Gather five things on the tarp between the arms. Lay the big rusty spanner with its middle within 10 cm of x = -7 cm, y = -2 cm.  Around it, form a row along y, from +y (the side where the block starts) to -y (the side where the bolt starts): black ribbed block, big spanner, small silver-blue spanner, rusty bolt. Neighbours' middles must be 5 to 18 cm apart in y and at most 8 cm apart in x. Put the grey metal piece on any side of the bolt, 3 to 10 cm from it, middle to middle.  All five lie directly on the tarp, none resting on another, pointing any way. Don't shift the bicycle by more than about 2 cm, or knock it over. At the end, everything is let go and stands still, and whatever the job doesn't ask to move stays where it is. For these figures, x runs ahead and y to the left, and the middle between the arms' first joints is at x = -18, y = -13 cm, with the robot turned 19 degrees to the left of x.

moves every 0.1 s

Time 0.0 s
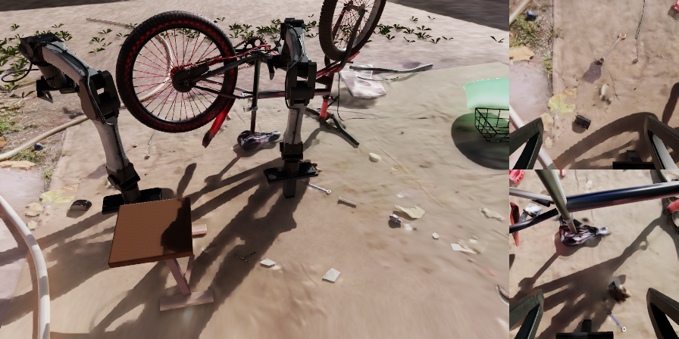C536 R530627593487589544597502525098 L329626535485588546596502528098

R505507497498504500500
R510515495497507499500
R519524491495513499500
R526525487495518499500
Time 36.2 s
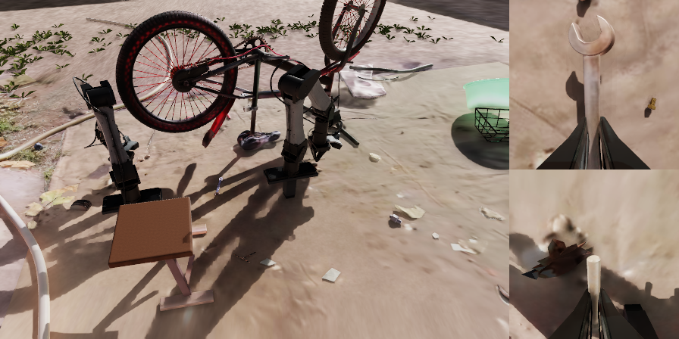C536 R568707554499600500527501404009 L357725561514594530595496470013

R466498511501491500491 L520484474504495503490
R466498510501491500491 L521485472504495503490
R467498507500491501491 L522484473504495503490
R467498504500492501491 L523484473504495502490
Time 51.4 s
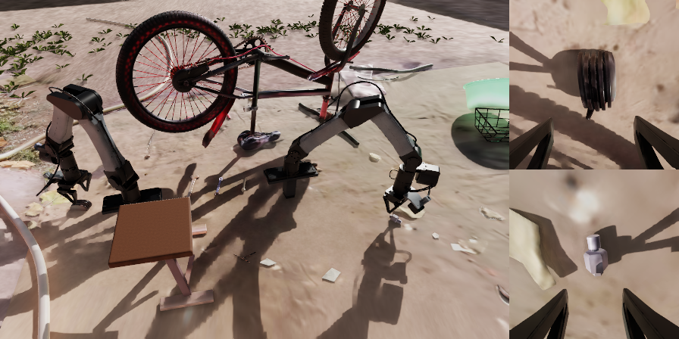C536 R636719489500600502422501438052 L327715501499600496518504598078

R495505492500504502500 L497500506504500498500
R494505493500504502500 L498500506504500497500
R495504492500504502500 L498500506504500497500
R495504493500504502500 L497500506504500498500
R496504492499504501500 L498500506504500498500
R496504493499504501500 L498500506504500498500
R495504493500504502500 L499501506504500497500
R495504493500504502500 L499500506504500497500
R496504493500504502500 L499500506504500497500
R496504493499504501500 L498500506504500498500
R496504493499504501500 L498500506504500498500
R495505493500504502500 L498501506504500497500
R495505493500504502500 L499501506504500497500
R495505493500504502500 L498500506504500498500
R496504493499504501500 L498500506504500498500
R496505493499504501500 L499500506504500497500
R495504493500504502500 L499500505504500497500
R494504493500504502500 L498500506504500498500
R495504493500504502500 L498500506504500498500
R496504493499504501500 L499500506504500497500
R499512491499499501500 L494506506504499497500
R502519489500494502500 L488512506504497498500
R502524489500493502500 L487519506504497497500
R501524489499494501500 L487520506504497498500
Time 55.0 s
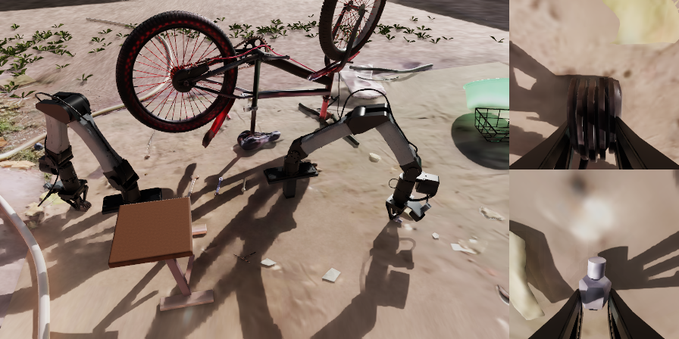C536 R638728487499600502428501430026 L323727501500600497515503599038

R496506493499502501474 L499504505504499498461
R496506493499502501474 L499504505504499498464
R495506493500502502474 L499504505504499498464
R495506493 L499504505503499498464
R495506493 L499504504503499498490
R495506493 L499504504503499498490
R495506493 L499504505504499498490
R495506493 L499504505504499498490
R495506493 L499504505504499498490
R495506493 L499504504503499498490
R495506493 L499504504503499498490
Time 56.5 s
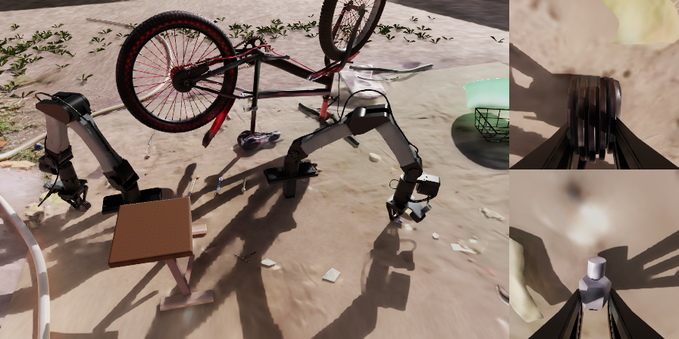C536 R638728486500600503428502431026 L323727501500600497515503599036

R495506497 L499504504503499498490
R495506497 L499504504503499498490
R495506497 L499504505504499498490
R493497499499498502490 L501495506504501498490
R492487502499496502490 L503487507504504498490
R487470510499490501490 L511472511504511498490
R482453518499485501490 L516458517504518500490
R483445526499482498490 L521462521505520501490
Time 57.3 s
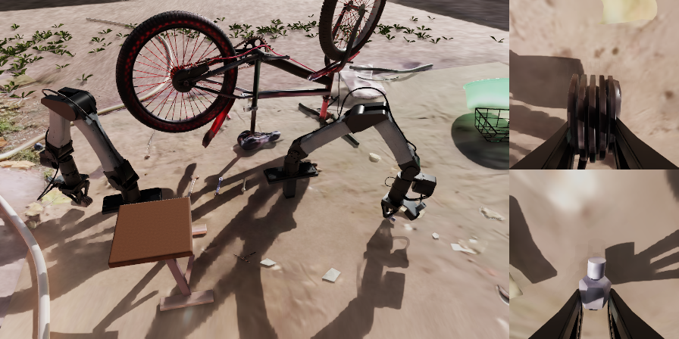C536 R630725489492600504433498426026 L327719502501600497525503597036

R492441527498482493490 L527474522505520501490
R492447533498481493490 L534484519504518498490
R492462527499486495490 L527490513503513497490
R487470529499487496490 L526492514503513498490
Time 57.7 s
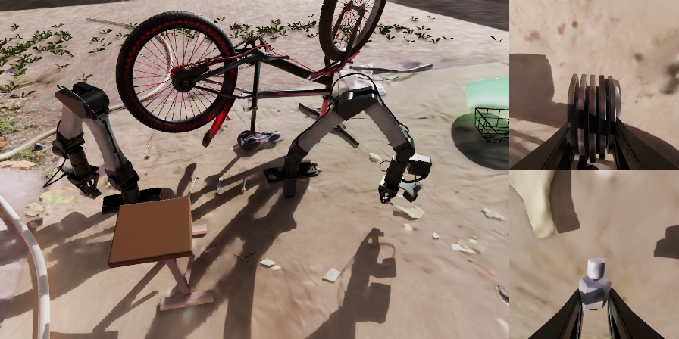C536 R627713496495600503445499416026 L335714507500600497541503591036

R482472531499486496490 L531495516503514498490
R478470538500484496490 L539495518503516498490
R489472529500487495490 L529496514503512498490
R488475529500488495490 L529497512504511498490
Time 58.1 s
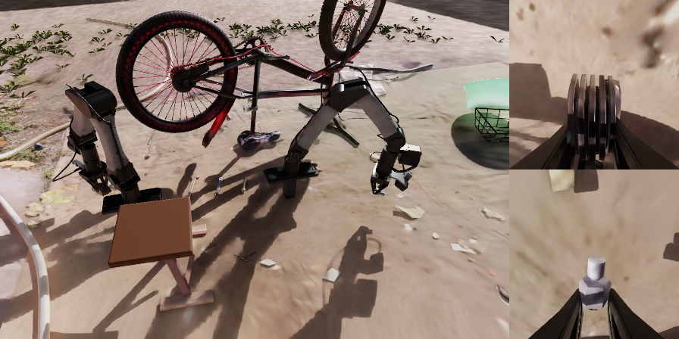C536 R620709504494600502456499410026 L345713511499600497555503584036

R481480533500487496490 L533498512503512497490
R474481540500485496490 L540498513503514497490
R484481531500488494490 L528497511503510497490
R485483528500489494490 L528498509503509497490
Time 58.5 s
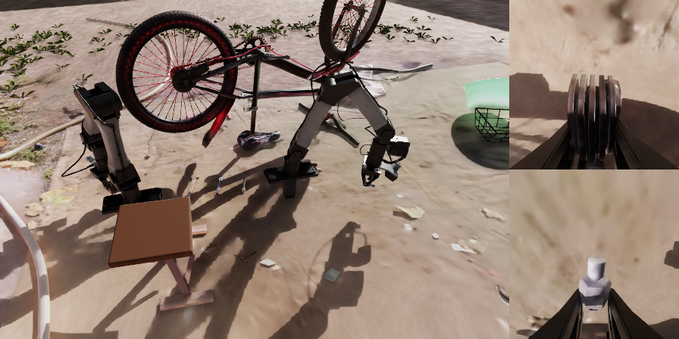C536 R613707513493600502468499405026 L355712513498600498567503574036

R481485530500488495490 L532499509502510497490
R473487537501486496490 L539499509502512497490
R482487529501489495490 L528499507502508497490
R481488527501489495490 L527499505502507496490
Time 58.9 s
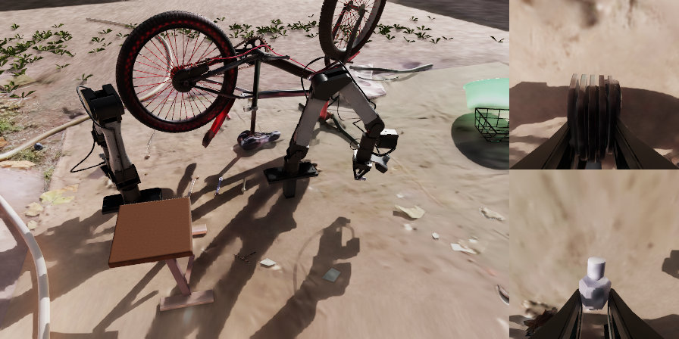C536 R605705522493600501479499402026 L364713516498600499577503564036

R477490529501488495490 L530499505501508496490
R470490535501486496490 L535500506501511496490
R479490527502489495490 L527499504501507496490
R479491525502490495490 L526499503501506496490
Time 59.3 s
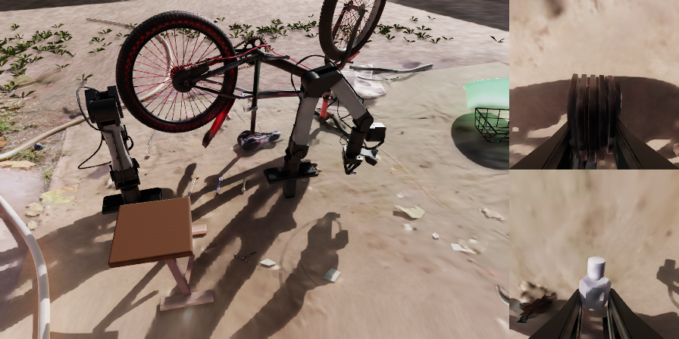C536 R597704530494600500492499400026 L372713517497600499584503554036

R474493527502489495490 L529499503501508496490
R467493532502486496490 L533500502500510496490
R476493525502491496490 L525500501500506496490
R476494523502491496490 L525499501500506496490
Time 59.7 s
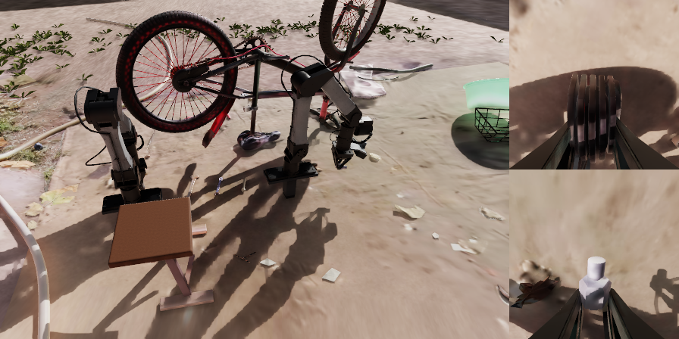C536 R589704537495600499506499400026 L379713518497600500590502544036

R470495524502490497490 L528499502500507496490
R463496527503487497490 L532499503499510496490
R473496520503492497490 L524499502499506496490
R471496518503492498490 L527499505499507496490
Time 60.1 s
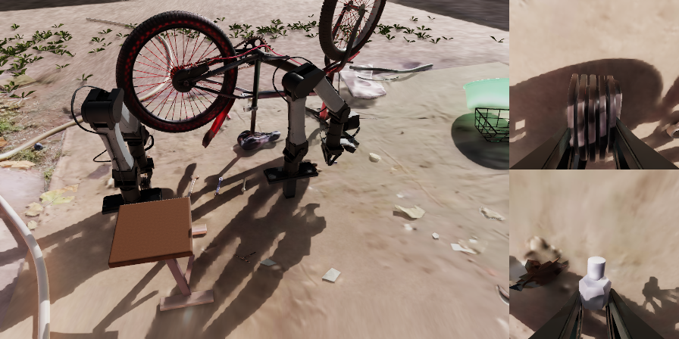C536 R580704544496600499520499402026 L387713519497600501595502533036

R466497519502490499490 L533500509499510496490
R463497521503488498490 L535499512498511496490
R460498519503488499490 L536502520499512496490
R458498517503487499490 L538505526501513496490
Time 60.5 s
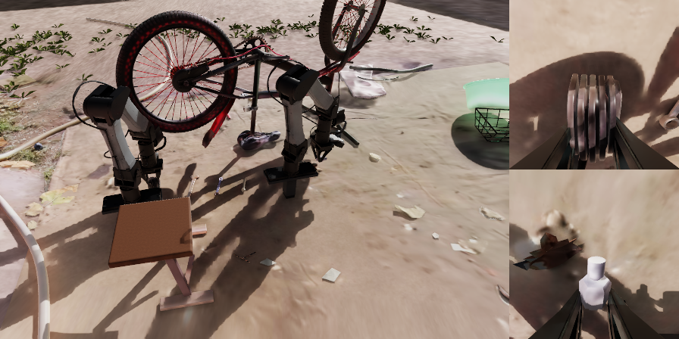C536 R571703550497600499534500406026 L395714521497600498598503519036

R464498513502490500490 L533506522500511496490
R463499511503490500490 L528511518500510496490
R459499511503488500490 L525517519500510496490
R466499507503491500490 L520514514499508496490
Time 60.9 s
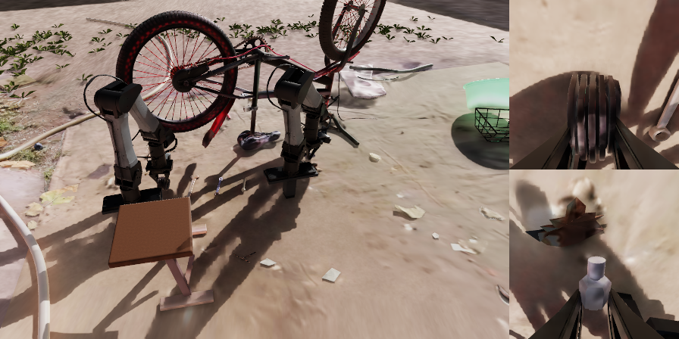C536 R558703554498600498552499414026 L403719527497600500600503506036

R466499506503491500490 L515515511498508496490
R461500505502489501490 L513517511499509496490
R455500504502486501490 L512517510498509496490
R455500502502486501490 L510515507498508496490
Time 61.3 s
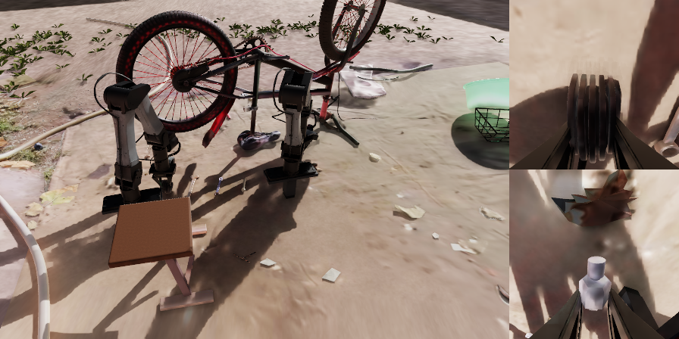C536 R547703557499600498567499425026 L404725529497600499600503499036

R455500499503487501490 L510508507499506496490
R455500497502487501490 L510503506499504496490
R456501494502487502490 L509501505499503496490
R457502492502487502490 L509500505499502496490
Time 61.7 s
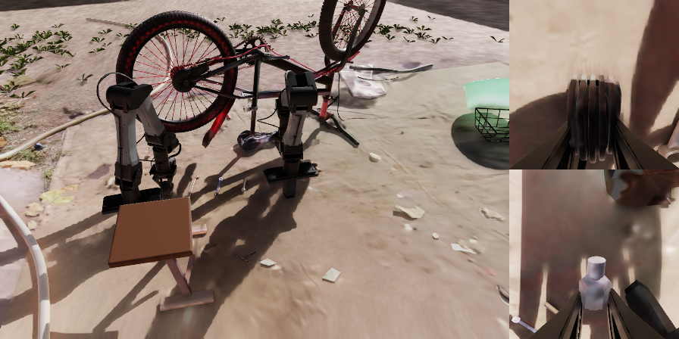C536 R534703557500600498580499439026 L404726529497600499600503497036

R457504490501486502490 L509500505499502496490
R456507488501486502490 L509500505499502496490
R458512485500486502490 L509500505499502496490
R459515484500486502490 L509500505499502496490
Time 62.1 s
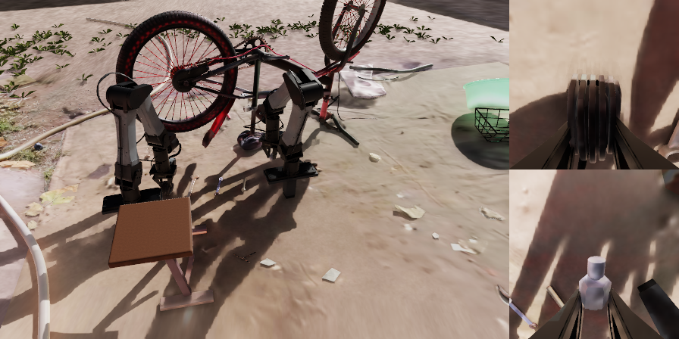C536 R518706555500600499592500461026 L404726530497600499600503497036

R471513484499491501490 L509500505499502496490
R475518482499491501490 L509500505499502496490
R474523482500489501490 L507501503499502497490
R478522482499490501490 L505501500
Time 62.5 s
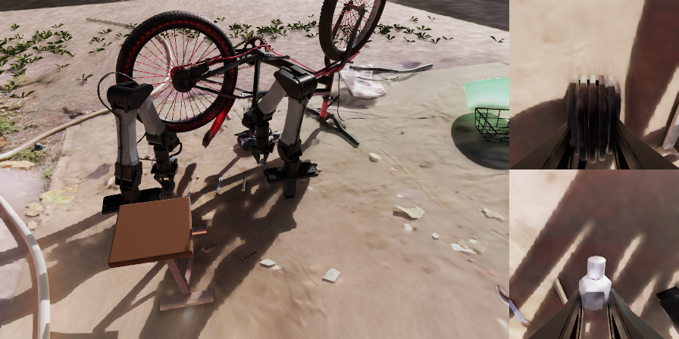C536 R509711553499600500596501473026 L406726531499600500600501495036

R485522482498491500490 L503501499
R488521485499492501490 L502500499
R489521485499492500490
R496513487498495500490
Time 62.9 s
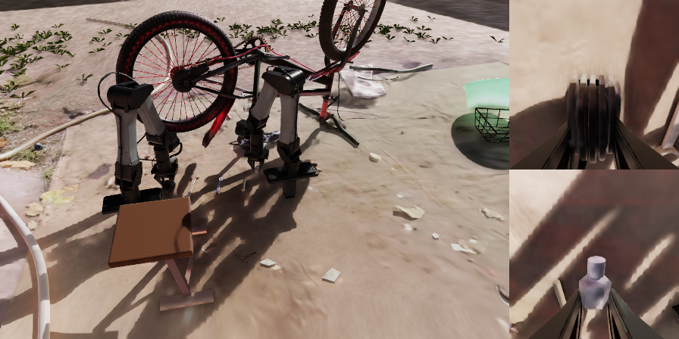C536 R504720550500600499599500484026 L406727531500600499600500495036

R497510489499496500490
R497510491500496501490
R497511490499495501490
R500510490499496500490
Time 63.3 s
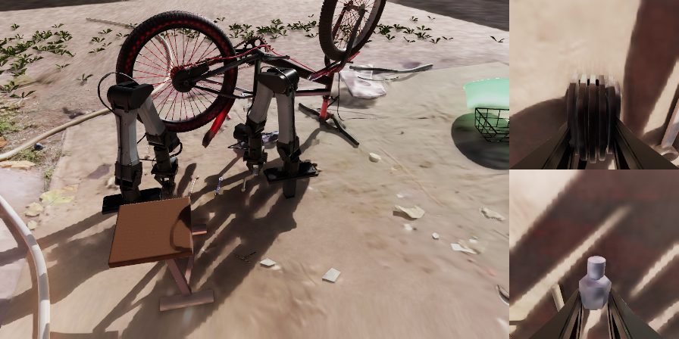C536 R503723549500600499599500487026 L406727531500600499600500495036

R499507491499496501490
R499506491499496501490
R499506491499495501490
R500507491499495501490
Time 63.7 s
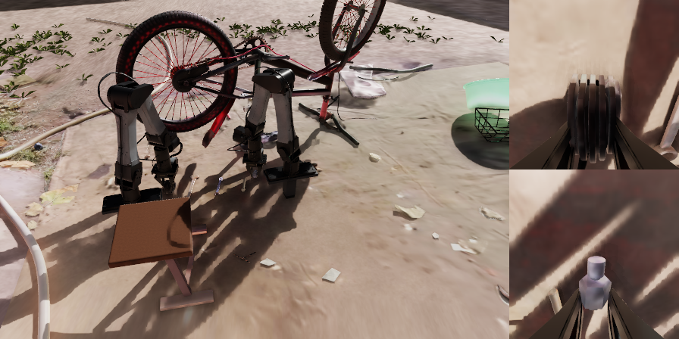C536 R502726549500600499599500489026 L407726531500600499600500495036

R500506491499495501490
R501503491499496501490
R501500491499497501490
R500499492499497501490
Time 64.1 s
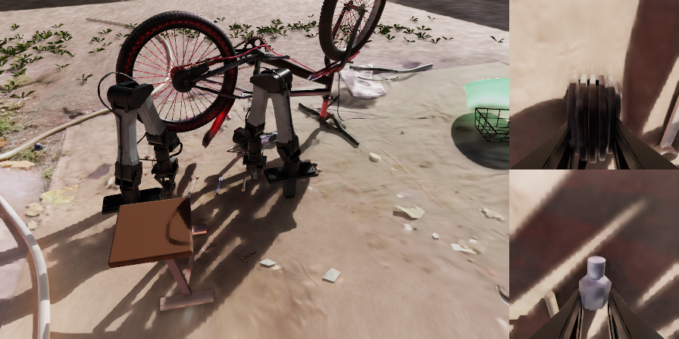C536 R502727549500600499600500491026 L407726531500600499600500495036

R500499493500497501490
R499499493500497501490
R500499493
R500499493
R500499494
R500499494
R500499494
R500499494
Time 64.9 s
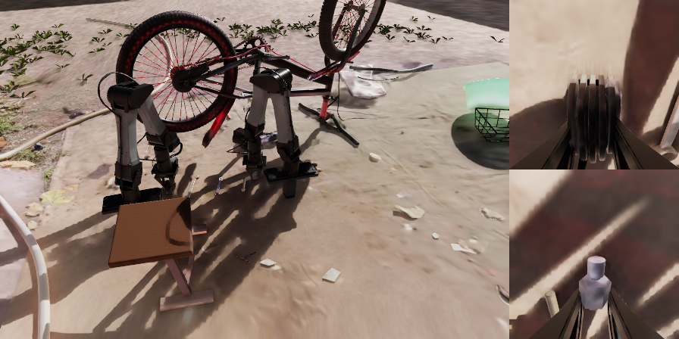C536 R502727548500600499600500492026 L407727531500600499600500495036

R500499494
R500499495
R499498498
R498498500
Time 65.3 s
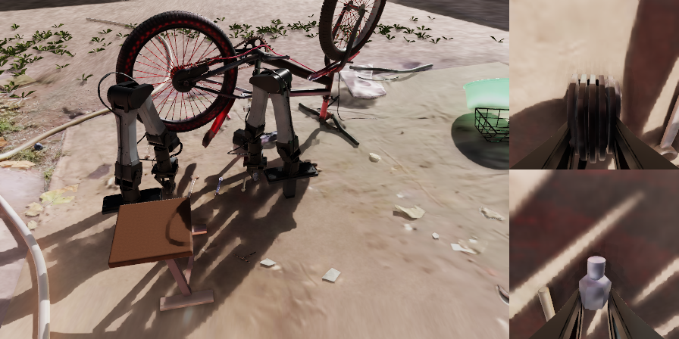C536 R503728547501600498600499494026 L407727531500600499600500495036

R497497500
R497497500
R497497500
R497497500
R497497500
R497497501
R498498501
hold
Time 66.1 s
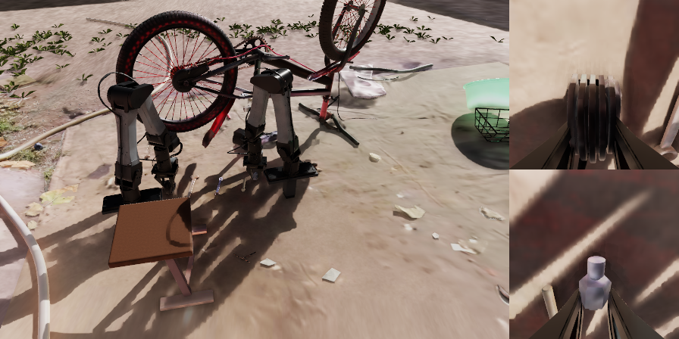C536 R502727547500600499600500494026 L407727531500600499600500495036

hold
hold
R499499500499501501527 L500500500500500500540
R499499500499501501527 L500500500500500500540
R499499500499501500522 L500499500500500500534
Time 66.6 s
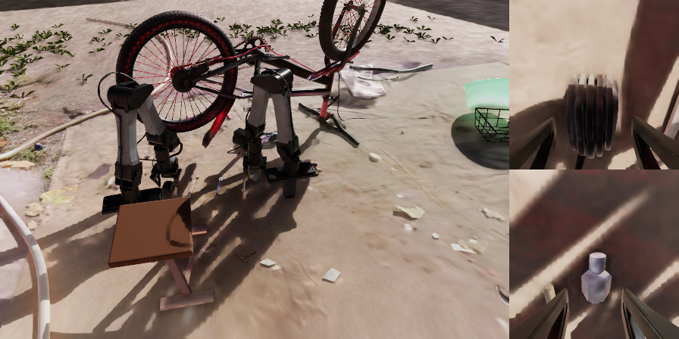C536 R502727547499600499600501494052 L407726531500600499600500495075

L500499500500500500505
R500491501 L500492500
R500483501 L500485500
R496470503 L501469502
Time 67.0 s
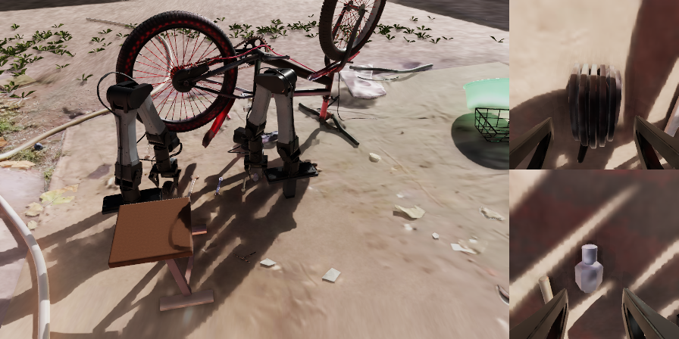C536 R504724545502600497600498494052 L406724529499600495600501495078

R493463506502500503500 L503456507504500498500
R490457508503500504527 L504449509506500498513
R489454509502500504527 L504448508506500498513
R490456508502501503531 L503454505505499498513
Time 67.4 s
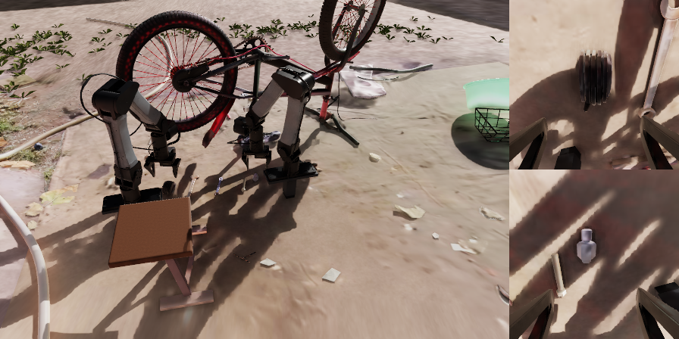C536 R504710545502600497600498494084 L406709529499600496600501494092

R489458508502500503519 L503459504505499498507
R490467507502500503509 L502469503504499498500
R491474507502501503500 L502476502504499498500
R493484506 L502486503503499499500
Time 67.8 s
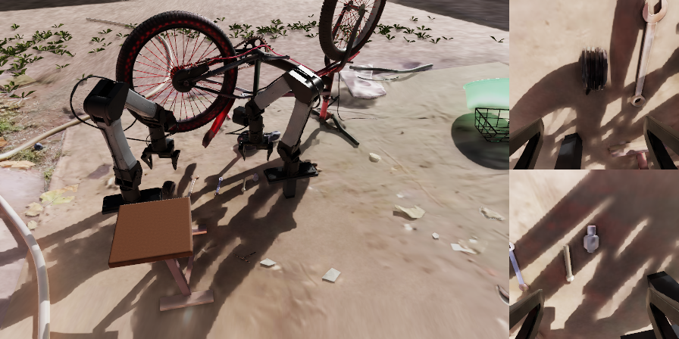C536 R503701546500600498600500494097 L406700528499600497600500494097

R494491505 L502492503503499499500
R494494505 L502495503502499499500
R495495505 L501495502502498499500
R495495505 L501495503502498499500
R495495505 L501495503502498499500
R495495505 L501495503502498499500
R495495505 L501496502502498499500
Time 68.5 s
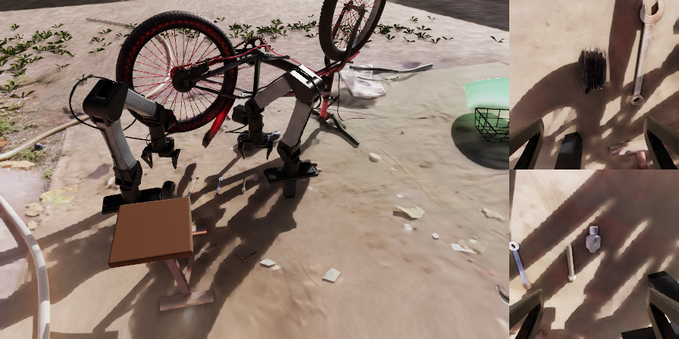C536 R502699546499600499600501494097 L406699529499600497600500493097

R496496503 L501496502502498499500
R499499501 L501496502502498499500
L501496502502498499500
L501496502502498499500
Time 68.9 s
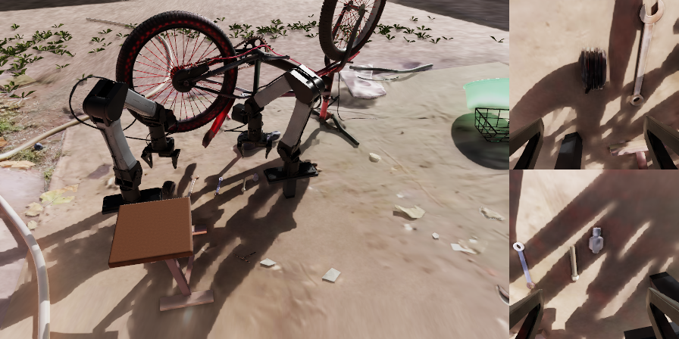C536 R501698547498600499600502494097 L406699529500600497600500493097

L501496502
L501497502
hold
hold
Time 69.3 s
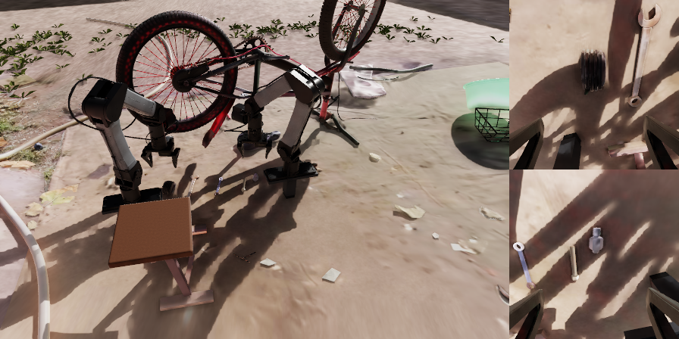C536 R501698547498600499600502494097 L407698529500600499600500495097

hold
hold
hold
hold
hold
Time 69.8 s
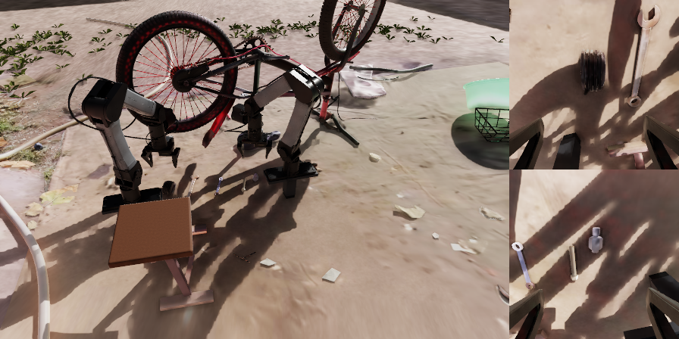C536 R502699547499600499600501494097 L407698529500600499600500495097

hold
hold
hold
hold
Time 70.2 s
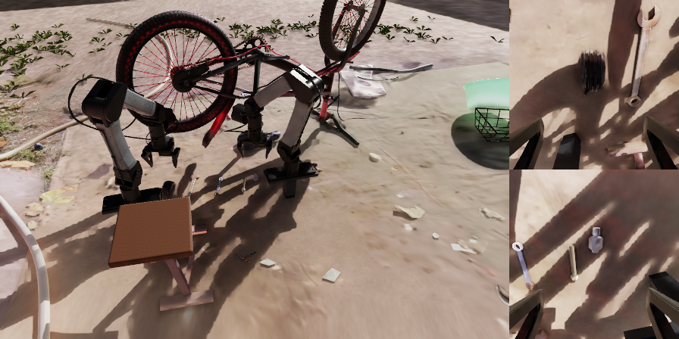C536 R502699547499600499600501494097 L407698529500600499600500495097

hold
hold
hold
hold
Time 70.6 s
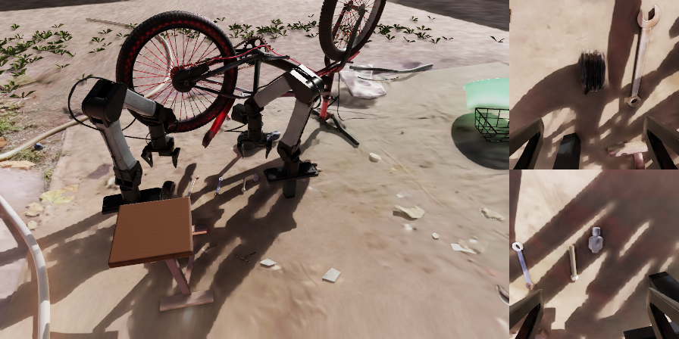C536 R502699547499600499600501494097 L407698529500600499600500495097

done
